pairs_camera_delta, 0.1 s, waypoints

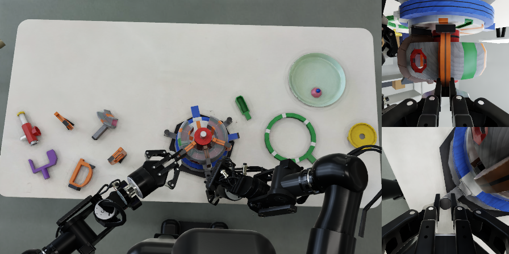R 58 164 1306, -41 -1 91, 45 -87 19, 18. L -29 79 1207, 76 -53 38, -62 -77 17, 12. Camera 1358, 0 -21 -98

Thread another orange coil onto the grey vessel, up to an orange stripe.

R: position x=-11 y=+3 z=-1 rotation rx=-0.2 ry=-0.5 rz=-0.4 grip=-1 | L: position x=+0 y=+0 z=-1 rotation rx=-0.3 ry=+0.5 rz=-0.1 grip=-12
